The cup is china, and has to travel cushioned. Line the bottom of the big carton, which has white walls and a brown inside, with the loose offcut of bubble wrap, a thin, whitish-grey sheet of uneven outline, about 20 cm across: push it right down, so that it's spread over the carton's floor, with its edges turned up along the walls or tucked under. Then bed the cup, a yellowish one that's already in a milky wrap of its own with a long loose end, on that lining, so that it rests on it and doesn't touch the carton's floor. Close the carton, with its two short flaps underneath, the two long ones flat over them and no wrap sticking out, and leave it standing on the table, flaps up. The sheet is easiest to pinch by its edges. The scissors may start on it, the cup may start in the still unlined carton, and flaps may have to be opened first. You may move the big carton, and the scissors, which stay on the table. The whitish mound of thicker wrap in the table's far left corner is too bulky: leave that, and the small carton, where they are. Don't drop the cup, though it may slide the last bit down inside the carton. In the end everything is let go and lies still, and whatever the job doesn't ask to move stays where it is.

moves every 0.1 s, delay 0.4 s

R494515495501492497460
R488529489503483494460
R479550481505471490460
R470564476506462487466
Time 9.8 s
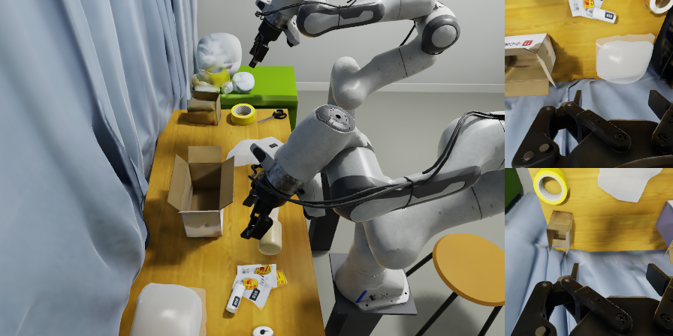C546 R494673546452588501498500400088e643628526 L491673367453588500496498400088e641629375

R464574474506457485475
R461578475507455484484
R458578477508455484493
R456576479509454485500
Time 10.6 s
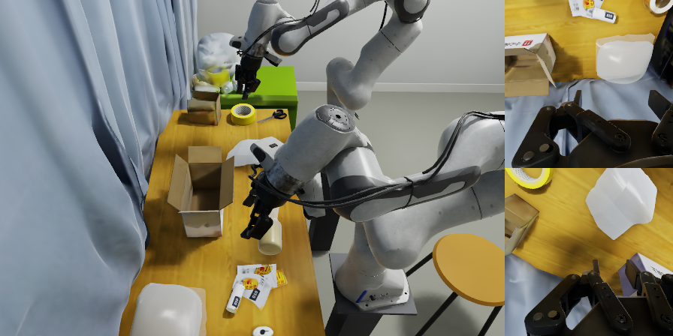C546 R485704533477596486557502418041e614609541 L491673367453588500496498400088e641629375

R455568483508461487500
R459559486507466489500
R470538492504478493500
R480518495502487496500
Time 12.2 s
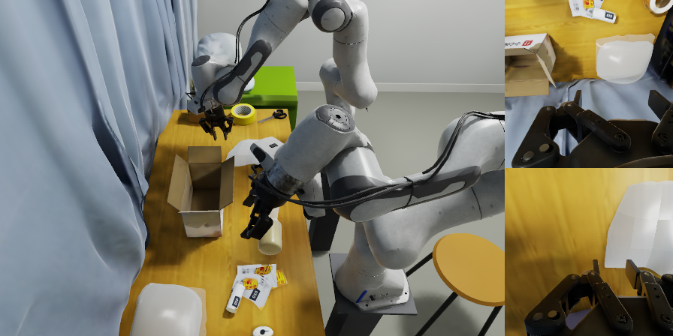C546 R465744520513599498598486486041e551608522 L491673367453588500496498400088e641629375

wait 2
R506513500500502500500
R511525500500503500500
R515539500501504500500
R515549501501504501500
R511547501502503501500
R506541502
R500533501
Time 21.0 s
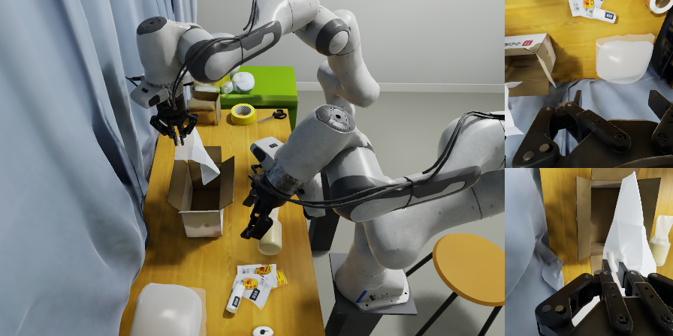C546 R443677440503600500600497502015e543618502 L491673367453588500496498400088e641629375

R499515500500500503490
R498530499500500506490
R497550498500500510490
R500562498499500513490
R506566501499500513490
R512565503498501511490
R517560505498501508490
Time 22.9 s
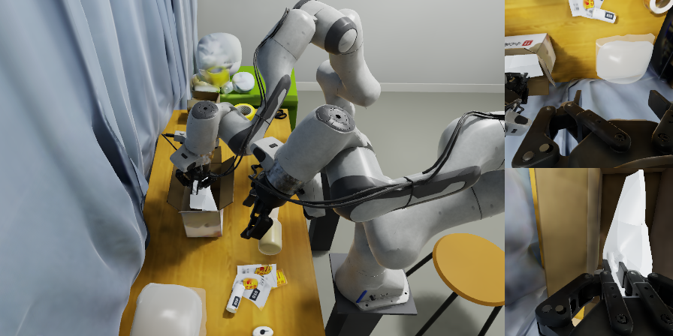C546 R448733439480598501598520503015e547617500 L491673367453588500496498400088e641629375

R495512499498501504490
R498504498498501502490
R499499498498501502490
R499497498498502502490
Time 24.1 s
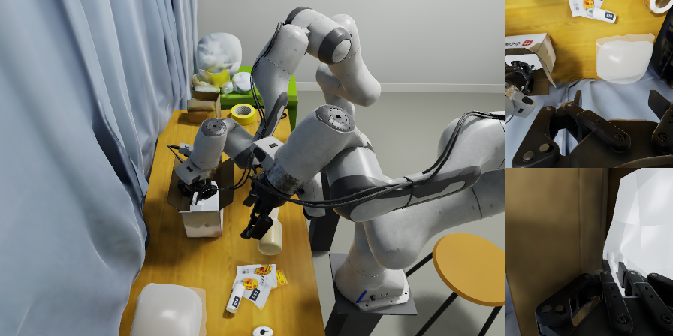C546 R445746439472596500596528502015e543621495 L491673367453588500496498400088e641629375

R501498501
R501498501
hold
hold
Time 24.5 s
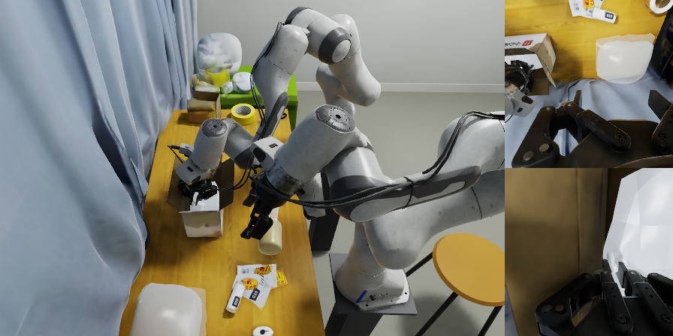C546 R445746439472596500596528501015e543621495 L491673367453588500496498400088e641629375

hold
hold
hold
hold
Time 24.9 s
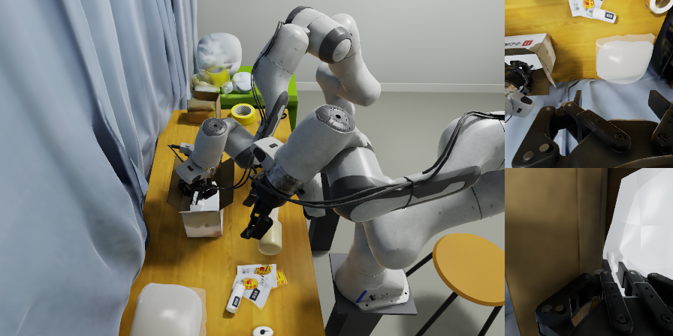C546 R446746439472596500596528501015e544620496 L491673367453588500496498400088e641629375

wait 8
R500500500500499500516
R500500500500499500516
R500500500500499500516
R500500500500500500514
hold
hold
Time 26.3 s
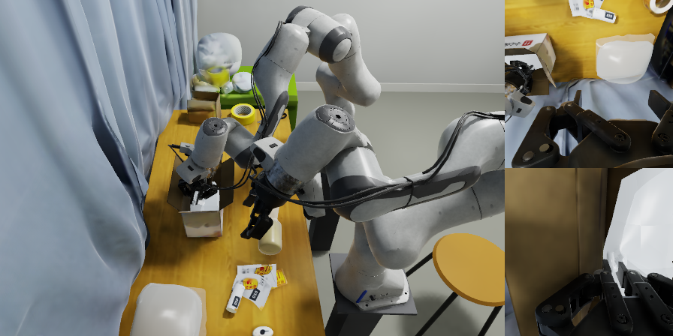C546 R446745439472596500596528501016e544620496 L491673367453588500496498400088e641629375

hold
hold
hold
hold
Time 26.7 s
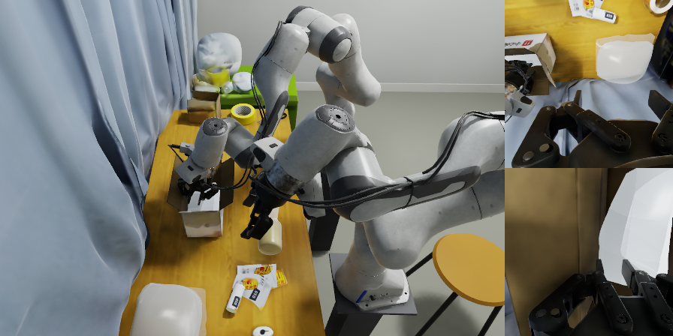C546 R446745439472596500596528501031e544620496 L491673367453588500496498400088e641629375

hold
hold
hold
hold
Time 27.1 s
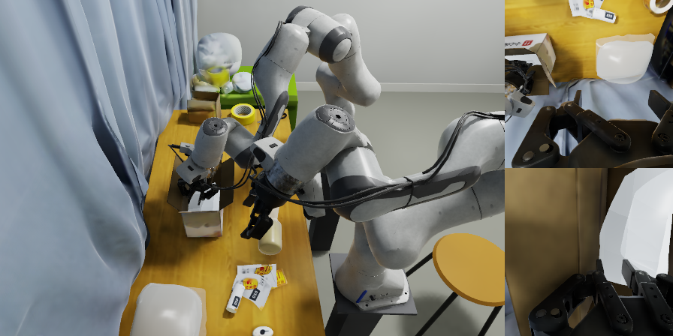C546 R446745439472596500596528501031e544620496 L491673367453588500496498400088e641629375

R506490504499508493505
R511479508498516487505
R515471511496527482505
R516465510495535481500
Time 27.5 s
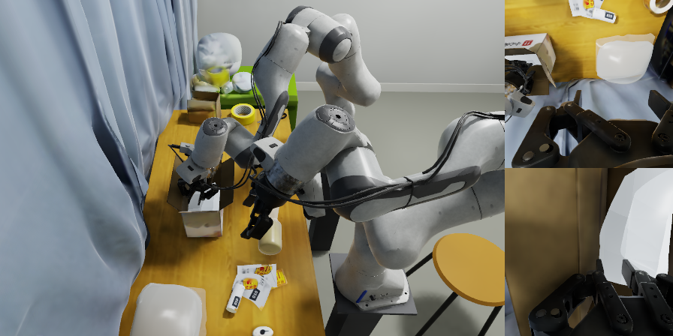C546 R446745439472596500596528501031e544620496 L491673367453588500496498400088e641629375

R513473506493548485500
R510484502493559490500
R507494501494568494500
R506500501495572495500
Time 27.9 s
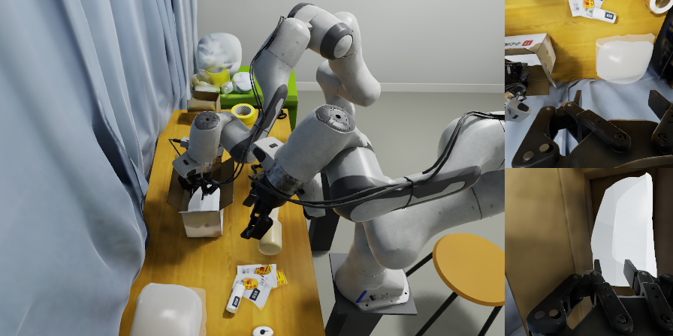C546 R449741444483599503597517486036e545618498 L491673367453588500496498400088e641629375

R505501501495572496500
R505501500495571496500
R504510499496556497500
R505519498497541497500
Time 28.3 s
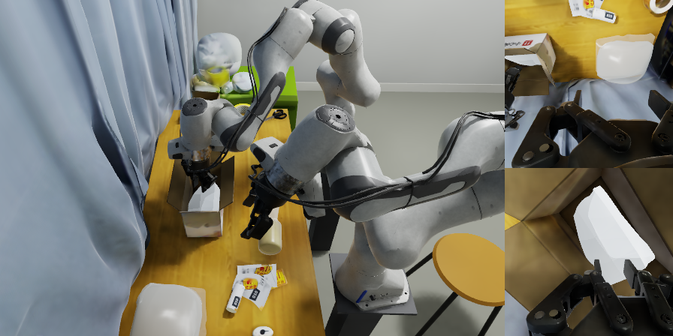C546 R452735447494600503574506433036e546616501 L491673367453588500496498400088e641629375

R505534497498525497500
R502546495499514498500
R499554493499508499500
R497557492499505500500
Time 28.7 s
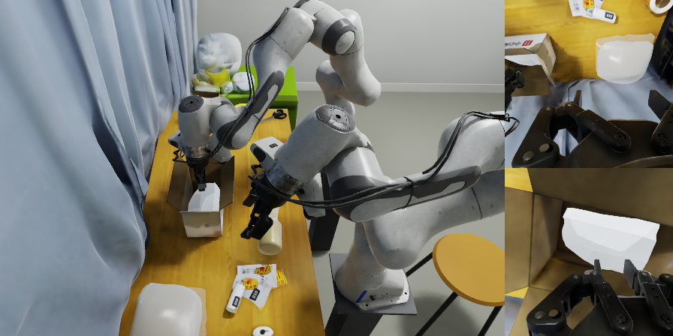C546 R452736449498600501519502402036e547617500 L491673367453588500496498400088e641629375

R497549491498504500500
R497540490498503500500
R497531490498503500500
R497526490497502500500
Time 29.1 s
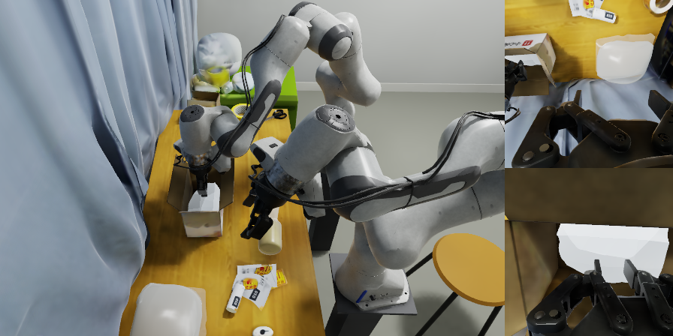C546 R454747451500600502505502400036e544619497 L491673367453588500496498400088e641629375

R498525490497502500500
R498527491498502499500
R499524492498502499500
R500523493498502498500
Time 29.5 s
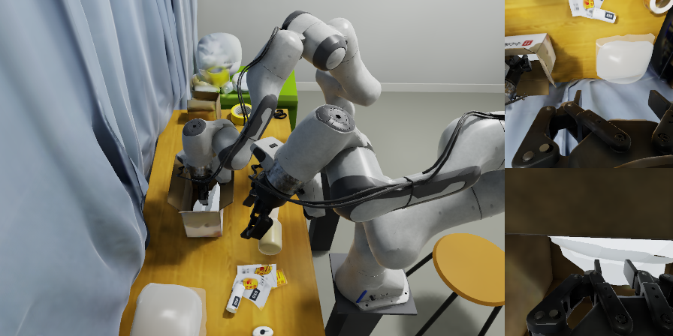C546 R454758451500600503504503400036e541624493 L491673367453588500496498400088e641629375

R501521493498502498500
R502520493498502498500
R502505493499502498500
R502491493499502498500
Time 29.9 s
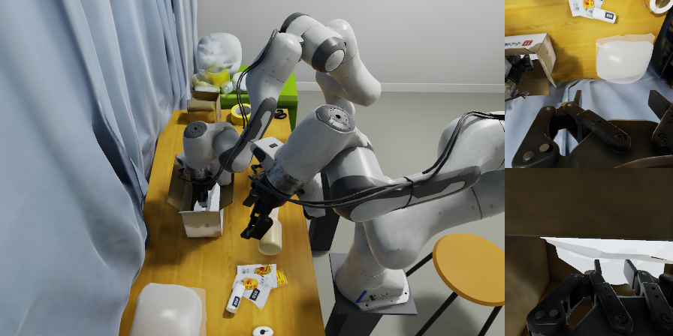C546 R453759450498600502504502400036e540625492 L491673367453588500496498400088e641629375

R503471493499502498500
R503452494499502497500
R503438495
R502430497
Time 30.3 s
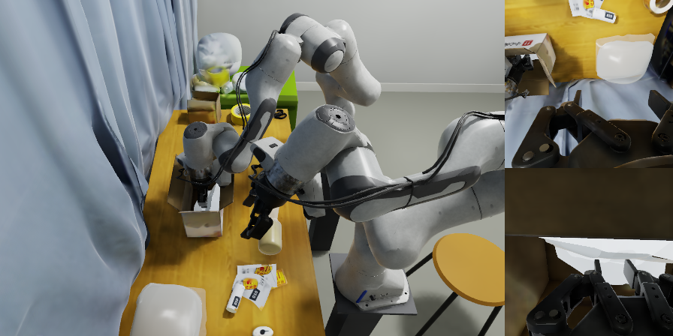C546 R453760450498600501503502400036e539625492 L491673367453588500496498400088e641629375

R502429499
R502431499
R502434499
R502435498
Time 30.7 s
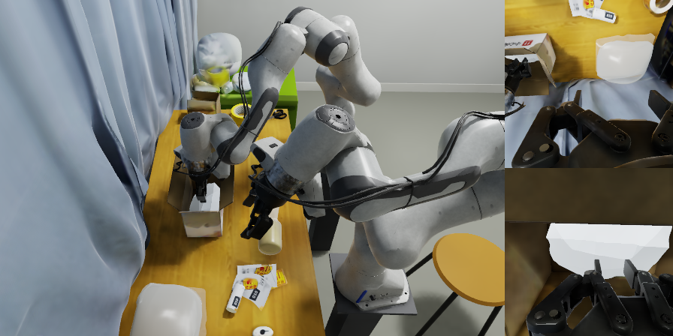C546 R453748449499600500503500400036e543621496 L491673367453588500496498400088e641629375

R501443498
R500450498
R500468498
R499484497
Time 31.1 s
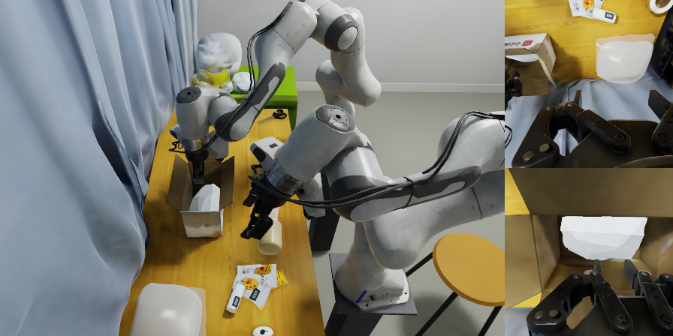C546 R453727449500600499503499400036e550614503 L491673367453588500496498400088e641629375

R499495497
R499500497
R498501497
R498500496
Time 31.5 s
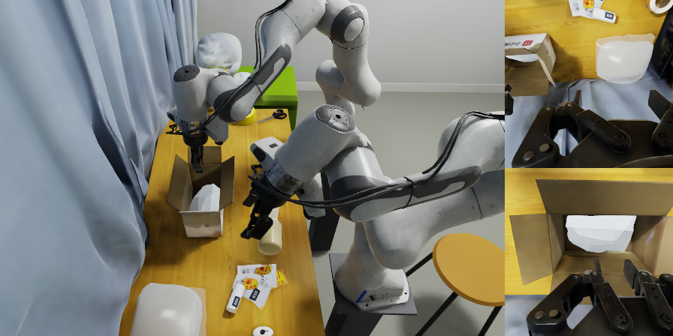C546 R453713449500600499503499400036e553611507 L491673367453588500496498400088e641629375

R498500496
R497500496
R497501497
R497502498
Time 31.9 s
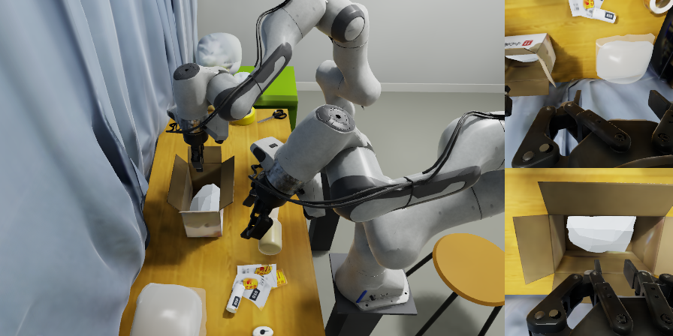C546 R454712449500600499502499400036e554611507 L491673367453588500496498400088e641629375

R498501500
hold
hold
hold
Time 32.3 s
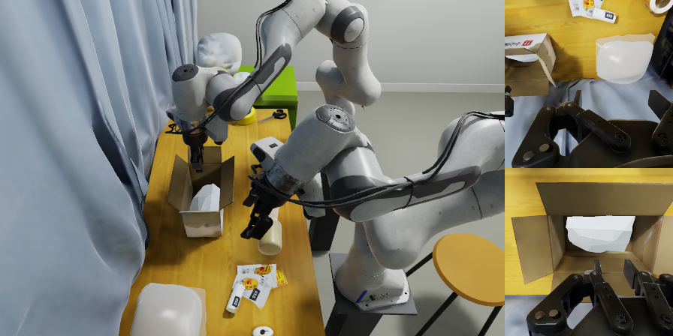C546 R454712448500600500501500400036e553611506 L491673367453588500496498400088e641629375

hold
hold
R498513499499499504500
R495527498499499508500
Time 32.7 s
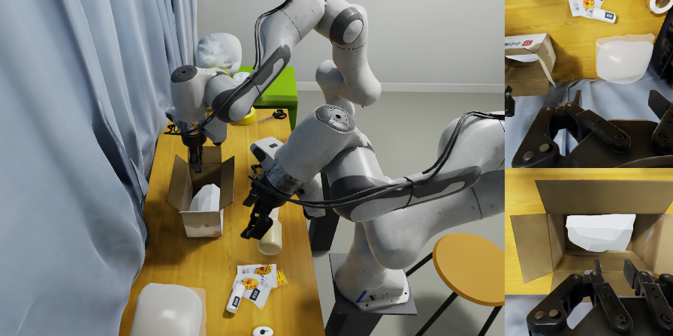C546 R453712448501600501501501400036e553611506 L491673367453588500496498400088e641629375

R491545496499499513500
R491558495499500516500
R492563496499500515500
R494563497499500513500
R495559499498500509500
R495555500498500505500
R494552501498500503500
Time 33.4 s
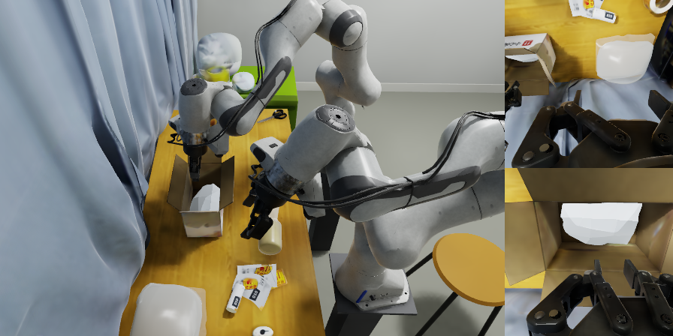C546 R449723447489599501502501400036e551613503 L491673367453588500496498400088e641629375

R494552501498501502500
R494546501498501502500
R495540501497501501500
R497531500497501501500
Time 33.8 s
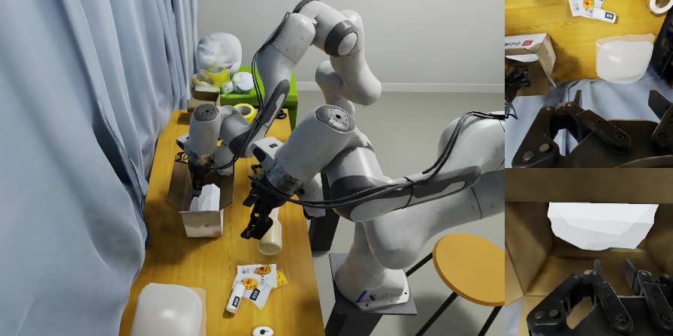C546 R448741446481598501503502400036e547617498 L491673367453588500496498400088e641629375

R498524498496501501500
R499520496496501501500
R500519496496502500500
R500520496496502500500
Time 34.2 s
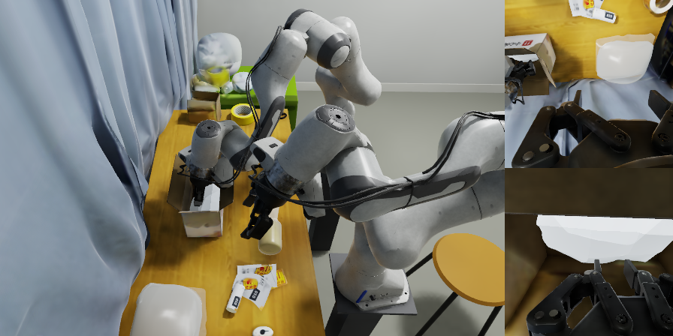C546 R447754447480598503503504400036e543623493 L491673367453588500496498400088e641629375

R500521496496502500500
R500522496496502500500
R500524497496502500500
R500523497496502500500
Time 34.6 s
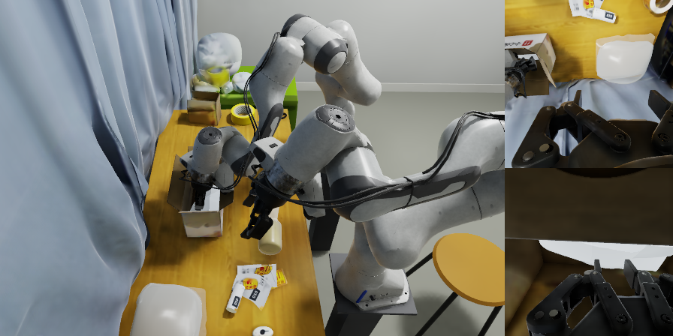C546 R447760447480598503503504400036e541625491 L491673367453588500496498400088e641629375

R500522498496502500500
R500522498496502500500
R500521499496502500500
R501521499496502499500
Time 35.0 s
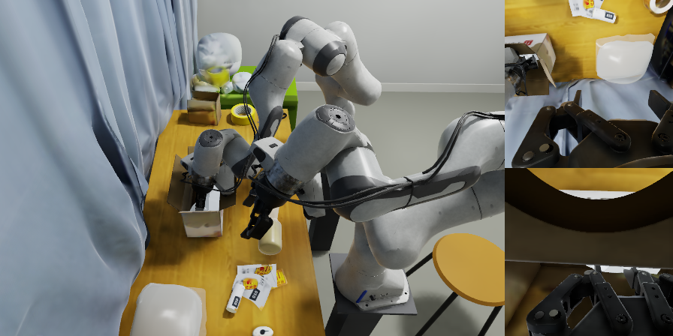C546 R447762447479598503504504400036e540627490 L491673367453588500496498400088e641629375

R501520499496502499500
R501520499496502499500
R501520499497502500500
R501520499497502500500
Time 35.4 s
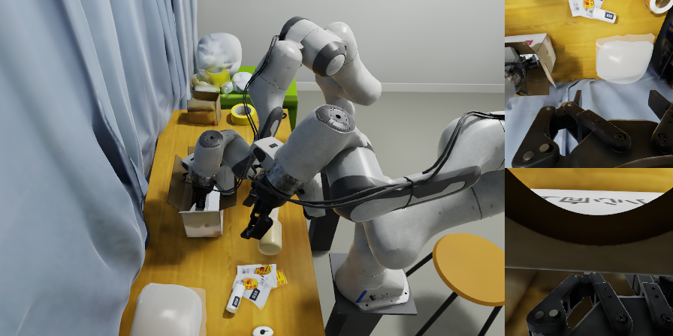C546 R447763447479598503504503400036e540627490 L491673367453588500496498400088e641629375

R502518499497502494500
R504516499497502489500
R505515499498502484500
R506515499498501481500
R507519499498500484500
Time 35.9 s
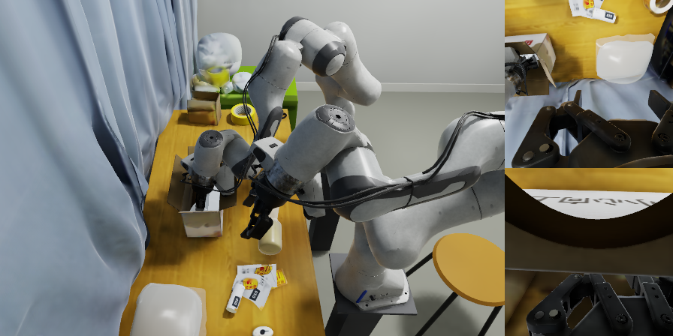C546 R447763447479598502503503400036e539627490 L491673367453588500496498400088e641629375

R507523499498499487500
R507523498498499491500
R507523499498500494500
R506522499497500495500
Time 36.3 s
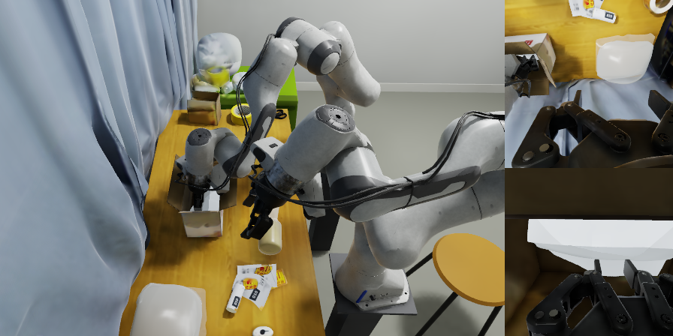C546 R448762447489599502501503400036e537628492 L491673367453588500496498400088e641629375

R506522499497500496500
R507507499497500496500
R507493499498500496500
R508474499497499496500
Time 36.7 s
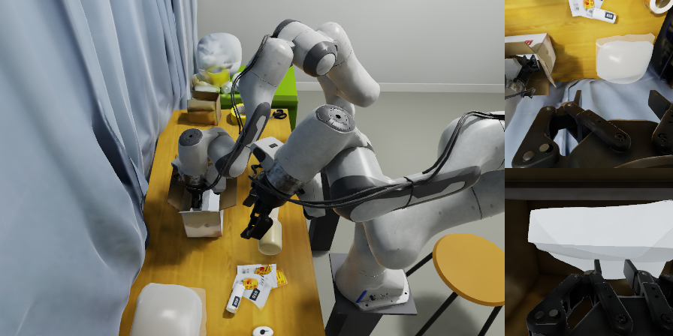C546 R448763447497600503502503400036e534629493 L491673367453588500496498400088e641629375

R509456499497499497500
R511440500497499497500
R512429502497499498500
R512422504497499498500
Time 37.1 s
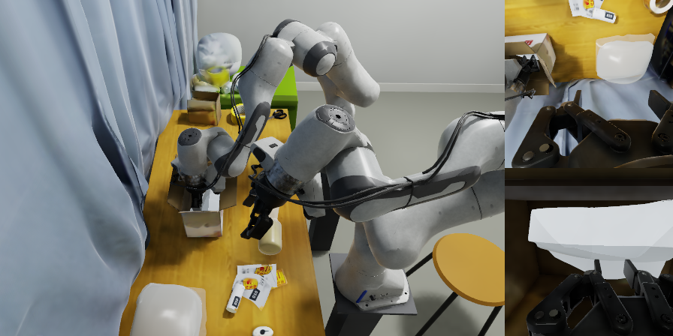C546 R448763447497600503501503400036e534629493 L491673367453588500496498400088e641629375

R513421506
R512422507
R511423508
R510434508
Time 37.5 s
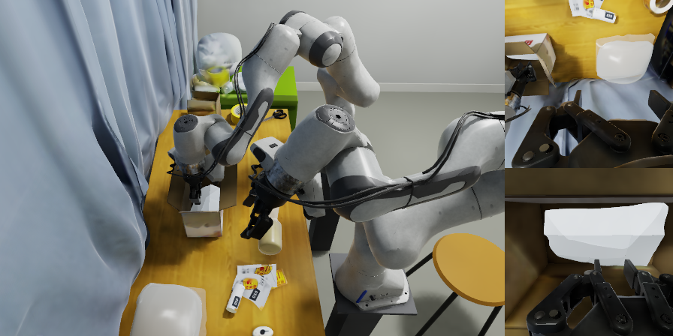C546 R449747446499600502501502400036e539623497 L491673367453588500496498400088e641629375

R508444508
R506466507
R504484506
R502496505
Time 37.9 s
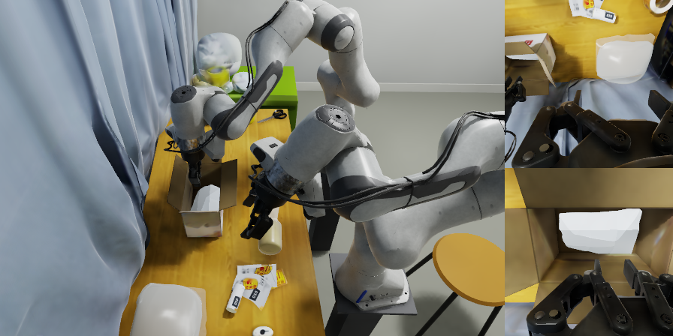C546 R451726446500600501501501400036e546615503 L491673367453588500496498400088e641629375

R501501504
R501501504
R501501504
R501501503
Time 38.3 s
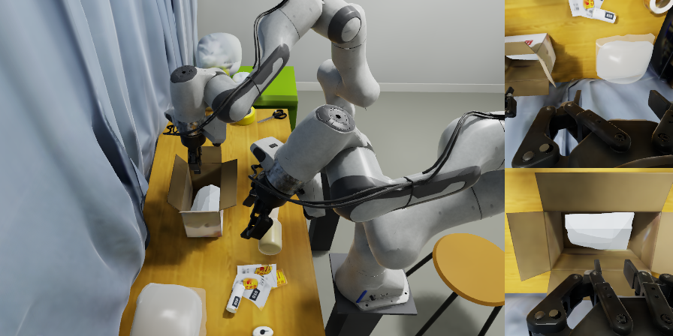C546 R452712447500600500502500400036e551612507 L491673367453588500496498400088e641629375

R502501502
R503501500
R503501500
R502500500
hold
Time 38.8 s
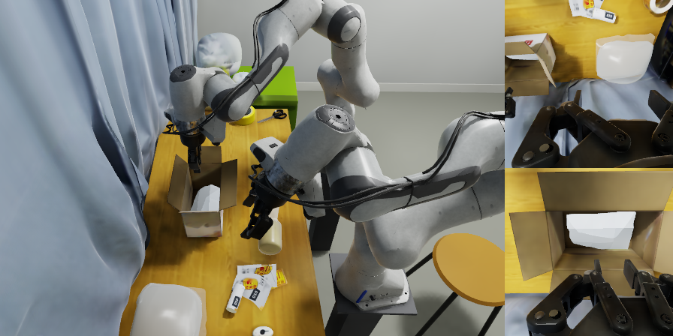C546 R452712448500600500501500400036e551612507 L491673367453588500496498400088e641629375

hold
hold
R500497515498489503464
R500496530496477505464
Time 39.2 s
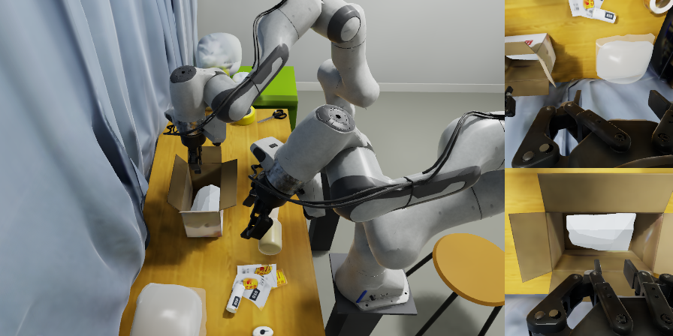C546 R452712448501600500502500400036e551612507 L491673367453588500496498400088e641629375

R499494549493464507468 L504509511497508497500
R500493560491456508478 L508518523494516495500
R503493547492466506487 L508517522495515495500
R505493544490465506500 L512525532492523492500
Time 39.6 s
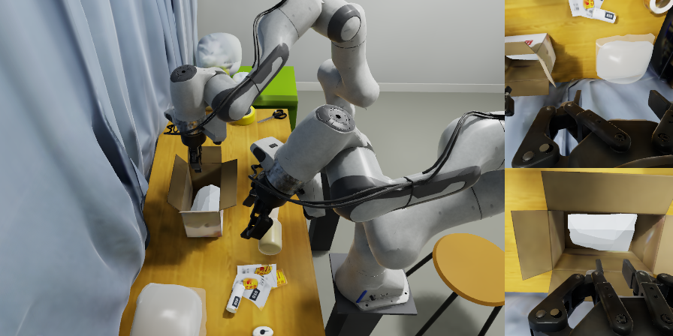C546 R452712450500600500508500400028e552611509 L491673367453588500496498400088e641629375

R506494527492474505500 L510519523493518494500
R504495532491469506500 L513526531490524491500
R501496525492476505500 L510519522492518493500
R499495534491470506500 L513526530490525491500
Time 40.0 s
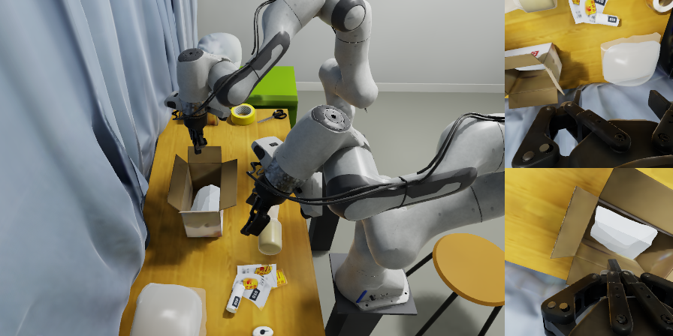C546 R450711465496600495542497409001e557607516 L492676371455590502487496401088e641629373

R498495527492476506500 L510519521492519493500
R497494535491470507500 L513527530490525491500
R497494527492476506500 L510520521492519493500
R497493535491470507500 L513526530490525491500
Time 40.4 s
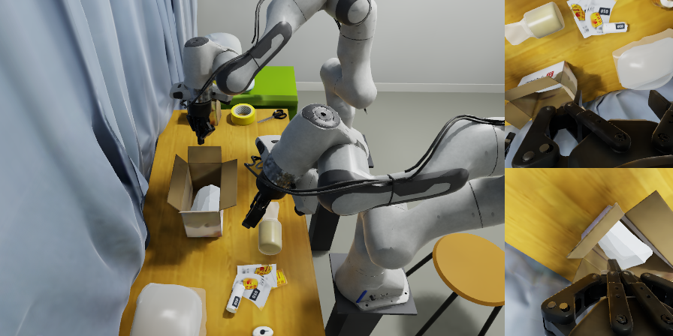C546 R452710477495599486571494430001e562605522 L496683381463593505465491407088e639628366

R497494526492477505500 L509519520492519494500
R498493535491470505500 L512526529489525492500
R499493525493476504500 L509519520491519494500
R498492528492474504500 L513526529489525491500
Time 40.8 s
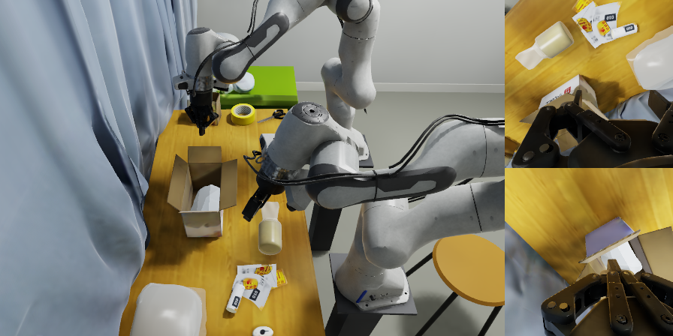C546 R452709487495598480587494451001e565604525 L498689388470595505447488416088e636626362

R496490529492472505500 L515532536487531489500
R494490520493479504500 L518539545485537487500
R492490510494489503500 L518543550484540486500
R491492499496496501500 L516544551484541485500
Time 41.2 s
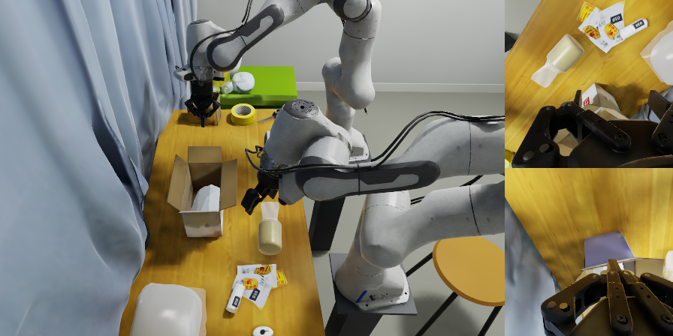C546 R453709499498596473598497481001e566603528 L502696397477597503429486432088e630622358

R491493494496498500500 L512542552484542486500
R491493493497499500500 L508537547485538488500
R490493493497500500500 L505532542487533489500
R491496495 L500521528491522493500
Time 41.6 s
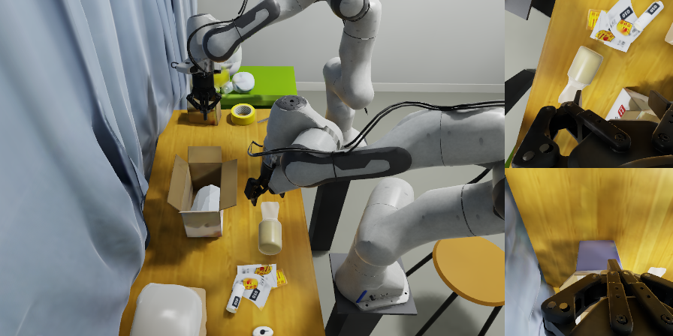C546 R454708507500595469600500500001e566603530 L507706408487599498410488457088e621616356

R493499497 L495511516495513496500
R495502499 L493503507497507498500
R497503500 L493498502498505500500
R499502500 L495497501499504500500
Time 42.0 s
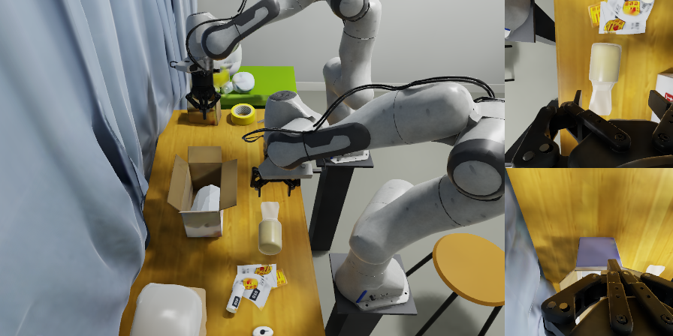C546 R453706506500594467600500502001e565603530 L514718423498599486400497497088e602606362

L496497500499503500500
L497498500
L498499499
hold
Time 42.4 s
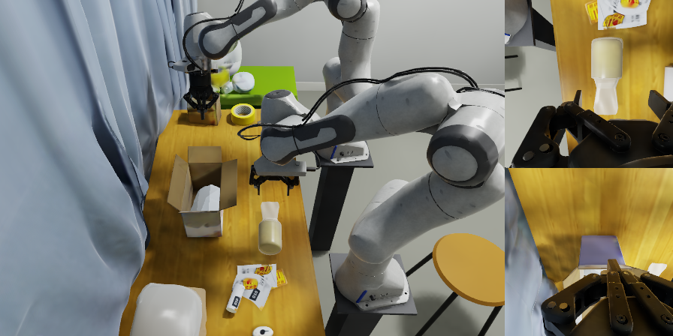C546 R451706505501594466600500502001e564604529 L513721426500599483400500504088e595604366

hold
hold
hold
hold
